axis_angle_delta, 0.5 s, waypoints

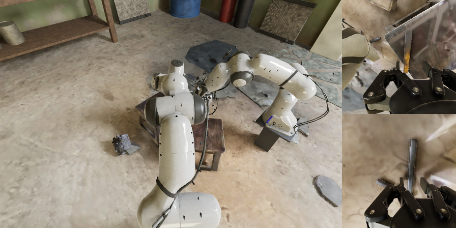R 527 -314 21, 0 0 -100, 99 -16 0, 48. L 582 -69 344, 22 -12 -97, 49 87 1, 62. Camera -89 596 1214, 48 -47 -74, -69 -72 0

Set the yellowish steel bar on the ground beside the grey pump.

right position: -0.1 -0.1 4.5; rotation: 0.00 1.00 0.09 0.3; gripper: 4.8
left position: 0.9 -0.6 -5.2; rotation: -0.81 -0.26 0.53 0.3; gripper: 6.2
